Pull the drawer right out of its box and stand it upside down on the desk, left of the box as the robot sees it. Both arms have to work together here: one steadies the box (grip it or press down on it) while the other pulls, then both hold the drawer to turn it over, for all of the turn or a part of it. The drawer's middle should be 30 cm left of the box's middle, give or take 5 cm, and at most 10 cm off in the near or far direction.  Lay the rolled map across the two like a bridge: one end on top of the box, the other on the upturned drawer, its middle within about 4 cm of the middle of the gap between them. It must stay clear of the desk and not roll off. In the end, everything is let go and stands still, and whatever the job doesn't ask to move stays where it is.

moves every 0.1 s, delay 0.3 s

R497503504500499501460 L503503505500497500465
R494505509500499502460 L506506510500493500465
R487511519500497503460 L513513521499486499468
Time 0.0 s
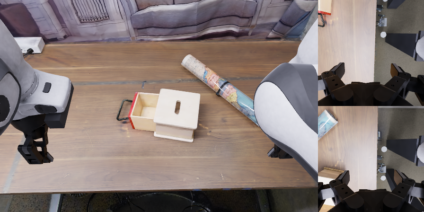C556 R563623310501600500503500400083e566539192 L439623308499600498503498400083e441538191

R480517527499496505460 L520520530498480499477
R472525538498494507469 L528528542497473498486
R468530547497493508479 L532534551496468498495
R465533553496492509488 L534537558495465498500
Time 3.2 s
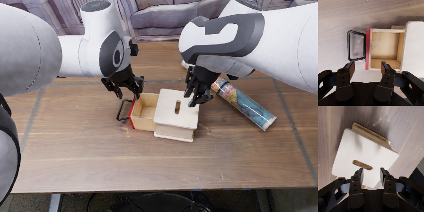C556 R525654361471595491530500405033e559538263 L474660367512599497598488483050e444542267

L500499498
L500499498
L500499498
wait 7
R502505501 L502508503
R503512503 L504518506500501499500
R505523505 L507534511
R506533507 L510549515500502498500
R507538508 L510555517501502498500
R506538509 L510555517501502498500
R505532509 L507545515502502498500
R504526509 L505535514502501499500
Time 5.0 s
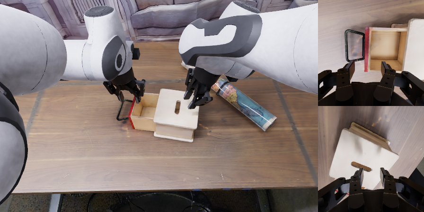C556 R525659360470595489530499405033e558539265 L475668368512599496598487483050e444545270

R503519508 L504525513503501499500
R502515508 L503518512503501499500
R502512508 L502514511503501499500
R502511508 L502513510503501499500
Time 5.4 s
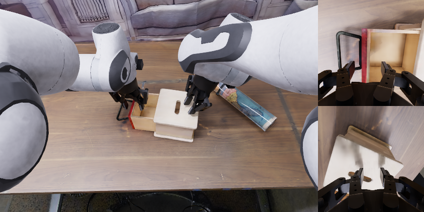C556 R526666361470595488530498405033e558541269 L477678369513599495598487482050e445549277

R502510508 L501511510
R502509507 L501511510
R502509507 L501510509
R502508507 L501509509
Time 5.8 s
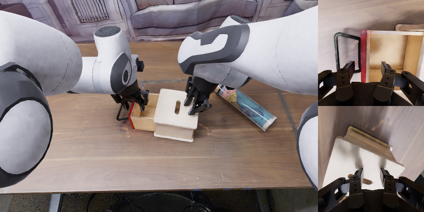C556 R526667361470595488530498405033e557542270 L477680369513599495597486482050e445550278

R501508506 L501509509
R501506504 L501509509
R501506503 L500509508
R501506502 L500507506
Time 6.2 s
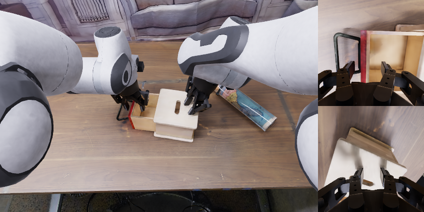C556 R526668362470595490530499405033e557542270 L477680369513599496597486482050e445551278

R501506502 L500504504
R501506502
R501506502 L501498500
R501506502 L500497499
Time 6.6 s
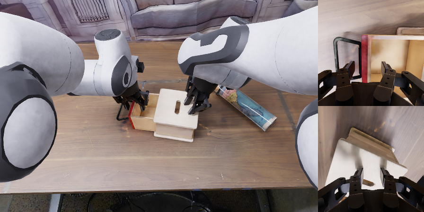C556 R526668362470595490530500405033e558542270 L477683371514599498597486481050e445552280

R501506502 L500497499
R501506502 L500498498
R501506502 L499498498
R501506502 L499498498
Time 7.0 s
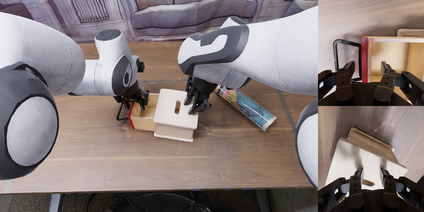C556 R526668362470595490530500405033e558542270 L478682372514599498597486481050e445552280

R501506502 L499498498
R501506502 L499498498
R501506502 L499498498
R501506502 L499498498
R501506502 L499498498
R501506502 L499498498
R501506502 L500499497
R501506502 L500499497
R501506502 L500500497
R501506502 L500500497
R501507502 L500500497499500500460
R501507502 L500500498499500500460
R501508502 L500500498499500500460
R501508502 L500499499500500500462
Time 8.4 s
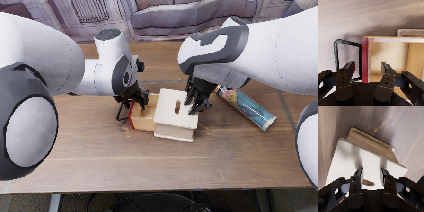C556 R526668362470595490530500405033e558542270 L477682372514599498597486481047e445552280

R501508502 L500499500500500500471
R501508502 L500500500500500500480
R501508502 L500499500500500501485
R501508502 L499498501500500502485
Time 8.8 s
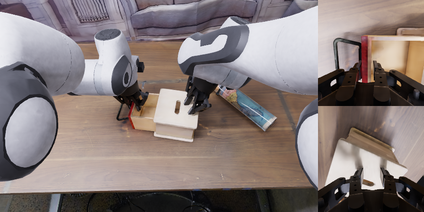C556 R526668362470595490530500405033e558542270 L477682371513599497597486481015e445552280

R501508502 L495497501501500504485
R501508502 L491496502501500506490
R501508502 L485493504502500509490
R501508502 L480491505502500511490
R501508502 L474492506502500510490
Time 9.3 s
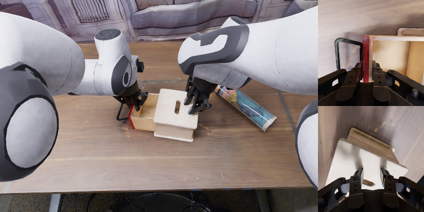C556 R526668362470595490530500405033e558542270 L477682371512599498597488481015e445552280

R501508501 L470492507502500508490
R501508501 L465491508501498506490
R501508501 L461489509500496504490
R503501501500498501500 L468473508498490502490
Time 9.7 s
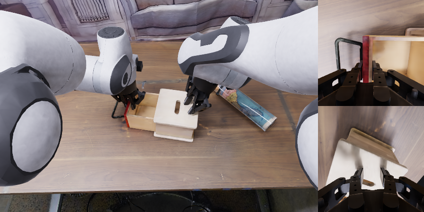C556 R526668362470595491530500404033e558542270 L470680373503600499598497480015e446551278

R504493501501497503500 L477458507496485501490
R507477501503493507500 L489439506494478500490
R510460500504491510500 L498426506494473500490
R504444498506486516500 L503422504491467498490
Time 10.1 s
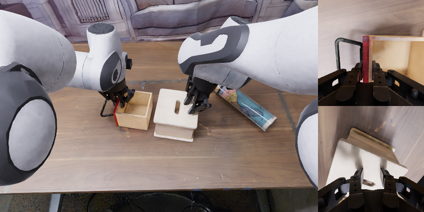C556 R526668362469595491531501405033e558542270 L461677373500600497599499487015e445549276

R497432494507481521500 L505423502490464497490
R488432490509478525500 L507434499487462494490
R483437488510477526500 L508444498486462493490
R479446487510479527500 L509456496485462491490
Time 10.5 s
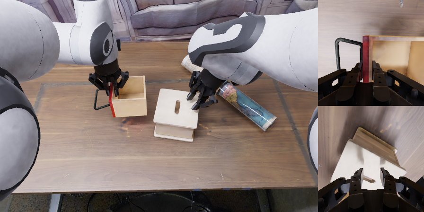C556 R529660365458591492540511409033e561540268 L460655372504599488599498516015e444545271

R477453487510480528500 L509464496485462490490
R476457488511482530500 L509470495485463488490
R476459489511484532500 L509472495485463487490
R477461491511486533500 L508472494486463486490
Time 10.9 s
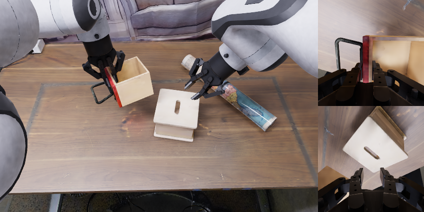C556 R524646363437578491551533421033e564538264 L463640368519596478585495552015e443543268

R477463492511487533500 L508472494486463485490
R477465493511488534500 L508473492488463484490
R477466494511489534500 L508474489489462483490
R477466495511490535500 L508476487491462482490
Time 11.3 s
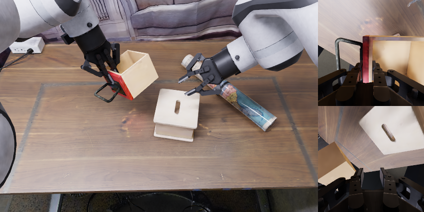C556 R517636361415552490545560433033e567539266 L467631365544586476557494582015e440541265

R478466496511490535500 L507477487493462481490
R479466496511490535500 L506479489496462481490
R480466496511490536500 L505481489497461481490
R481466496511490536500 L504483488498461481490
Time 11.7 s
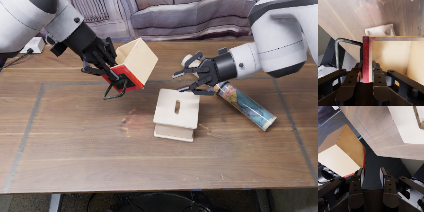C556 R512630360404527489528576442033e569542271 L470625363565575485528495596015e438538259

R481466496511490536500 L503483488499461481490
R484468496510491533500 L501485488499464483490
R486469496509491531500 L499486488499467485490
R490472496508492526500 L498488490499473488490
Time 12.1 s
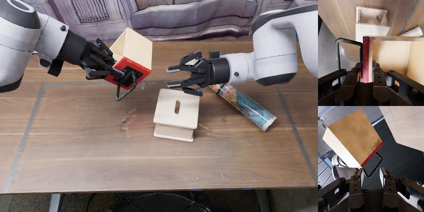C556 R506623359401495484503587451033e572548279 L474620360581558510492494600015e438534246

R493474496507492522500 L498489493499477491490
R497477496505493516500 L499491496499483494490
R499479496504493512500 L499493499499487496490
R501481495503494509500 L498495501499491499490
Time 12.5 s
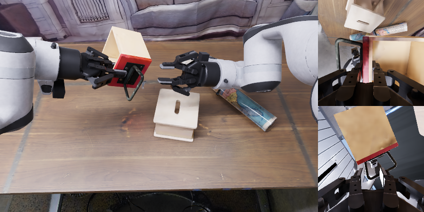C556 R501619359407470479481589458033e574556287 L475616357583544534463499593015e439531234

R502482495502495506500 L497496504500493500490
R503484494502495505500 L497497505500495501490
R503484493501495504500 L498497506500496501490
R502484493501495504500 L498497506500496501490
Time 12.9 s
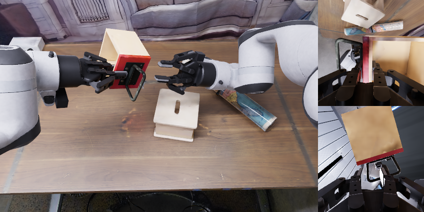C556 R500618359409466478476588459033e575558290 L475615355582542539458500591015e439531229

R502487494501495503500 L499497505500497501490
R501492495500496501500 L499497504
R500497497 L500498502
R500500497
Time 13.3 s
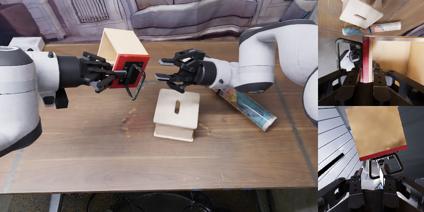C556 R501614358411462475474588460033e575559290 L474615356581542541455500589015e440530228

R500502498
R500502498
hold
hold
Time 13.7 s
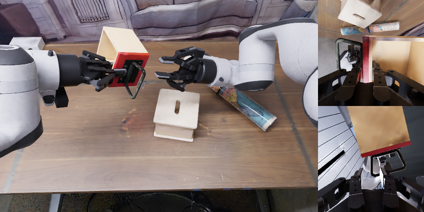C556 R501614358411462474474588460033e575558290 L474614357580542542454500589015e440530228

hold
hold
R493496499
R485492497501500499500
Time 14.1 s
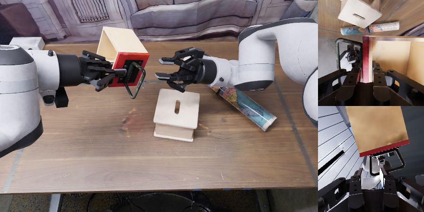C556 R501614358411463473475588459033e575558290 L474614356580542542454500589015e440530228

R471485493
R460480490502499498500
R457479490501501497500
R458481492501502496500
R467486493500504496500
R477491495499505497500
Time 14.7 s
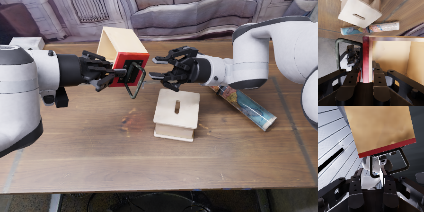C556 R494610355413462469476588459033e573557289 L474614356580542542454500589015e440530228

R486496496498505497500
R490498498498505497500
R493500499498505497500
R493500499499505498500
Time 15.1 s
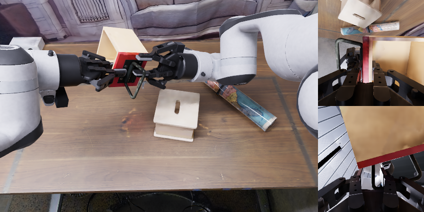C556 R486606353413463467477589460033e570555288 L474614356580542542454500589015e440530228

R493499499499505498500
R493499499499505498500
R493499499499505498500
R494499498499504498500
R495499497500503498500
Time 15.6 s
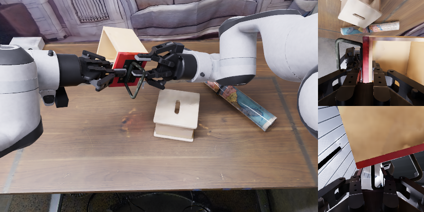C556 R486606353413463468477589460033e569554287 L474614357580542542454500589015e440530228

R498500498
hold
R501501501
R502502502
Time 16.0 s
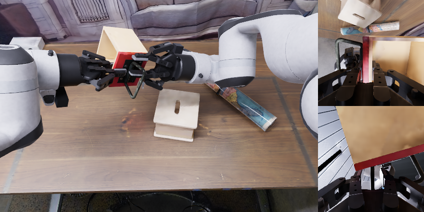C556 R484605352411464472477589460033e569552285 L474614357580542542454500589015e440530228

R502502502
R501502501
hold
hold
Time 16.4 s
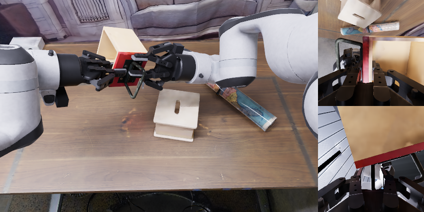C556 R484605352411465472477589460033e568552284 L474615357580542542454500589015e440530228

hold
hold
hold
hold
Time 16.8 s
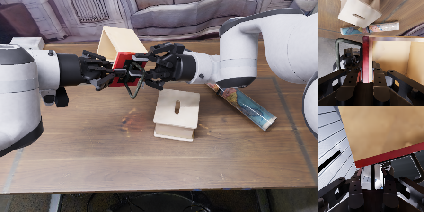C556 R484606352411465472477589461033e568552284 L474615357580542542454500589015e440530228

R501501501500499501467
R501500501500499501467
R501499501500499501470
R501498501500499501479
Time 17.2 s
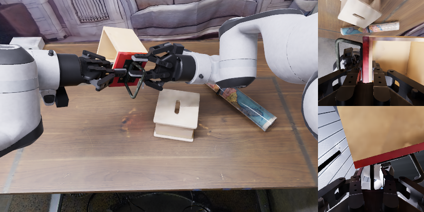C556 R484606352411465472477589460030e568552284 L474615357580542542454500589015e440530228

R501498501500499500488
R500498501500499500492
R500499500500499500492
R500499500500499500492
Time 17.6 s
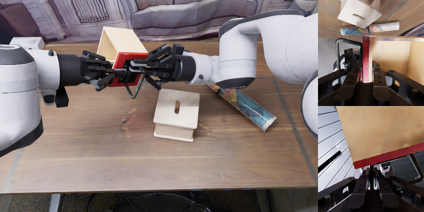C556 R484606353411464472477589460008e568552285 L474614357580542542454500589015e440530228

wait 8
R499499499501500497492 L500501499501500497490
R498499499502500494492 L499502499502500494490
R496499498506500488492 L499503499505500488490
R493499496509501482492 L499504499508501482490
R490499495512502474492 L499505499512501476490
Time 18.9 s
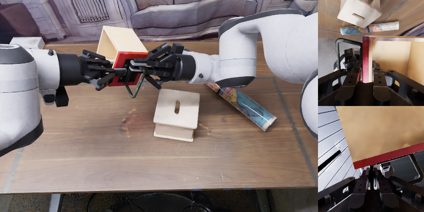C556 R484606353411465471478589461008e568552284 L474614357581541542454500589015e439531229

R487498494515503469492 L499505499514501471490
R486499493517504465492 L499505500516501469490
R486499493518504464492 L500505500516501468490
R487501493518504465492 L502506500517501467490
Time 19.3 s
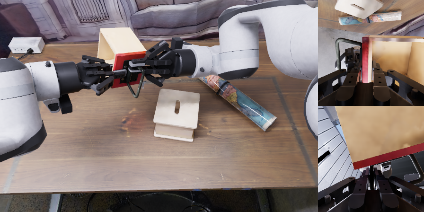C556 R483606352407483466494595469008e567548279 L474616357587520545454500589015e438531236

R488504493519504465492 L504507500517501468490
R489506493517504469492 L505509500515501471490
R491507494516505472492 L506509501514502474490
R493507496513505478492 L506508502511502479490
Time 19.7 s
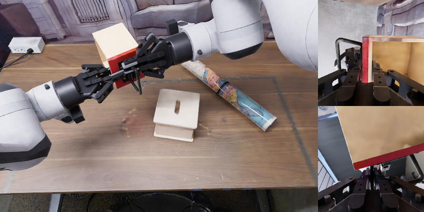C556 R479606350408521466527595486008e563540268 L473616357587484546453500588015e435536251

R495507497512505482492 L507508502510502483490
R497506497509505487492 L508507502507502488490
R498505497508504490492 L508506501505502491490
R499503497506504494492 L507505501503501495490
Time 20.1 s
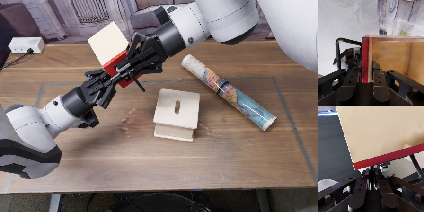C556 R476607349417548470550586499008e560537260 L473618357580457542453500588015e432543268

R499502497505504496492 L506504500502501497490
R499501497504504498492 L506503500
R498501497504504498492 L505503499
R498500497503504498492 L505503499
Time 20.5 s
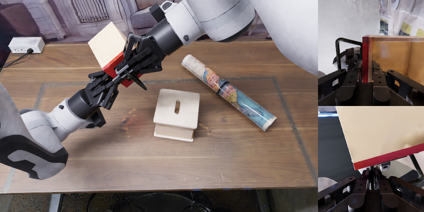C556 R476608349420553472555584501008e559536257 L474618357577451540453499588015e432547273

R498500496503503499492 L504502499
R498499497502502499492 L504501499
R497498497 L503501499
R497498498 L502501500
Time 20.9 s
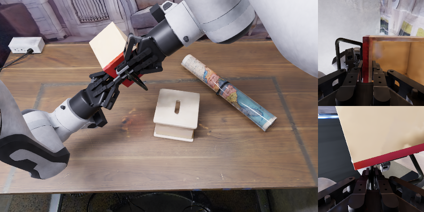C556 R477609349420555476556583502008e559535255 L475619357577450540454499589015e431548274

R496499499 L501502500
R496499499 L501503501
R496499499 L500503501
R496499499 L500502501
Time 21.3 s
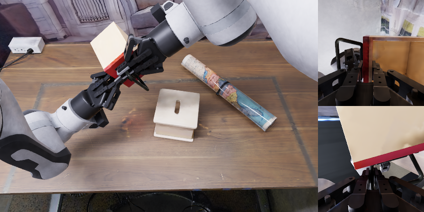C556 R477608348420556477557582502008e559534254 L475618357577449539454499589015e431548274

R496499499 L500502501500500501530
R496499499 L500502501500500501530
R496499499 L500502501500500501530
R499499501 L498503501499500501521
R501499503 L498503501499500501513
